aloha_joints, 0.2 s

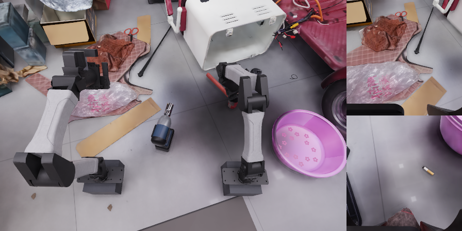R joints 8 139 104 -61 44 96, 444 -346 90, 2 -70 -72, -100 -6 2, 53. L joints -1 71 71 -41 1 0, 335 314 348, 75 -2 -67, -2 -100 2, 74. Camera -156 6 1013, 46 0 -89, 1 -100 1
[-0.009, 1.248, 1.237, -0.718, 0.016, -0.005, 0.99, 0.141, 2.434, 1.819, -1.058, 0.769, 1.680, 0.71]

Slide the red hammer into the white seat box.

[-0.009, 1.248, 1.237, -0.718, 0.016, -0.005, 0.99, 0.140, 2.444, 1.829, -1.065, 0.777, 1.693, 0.16]
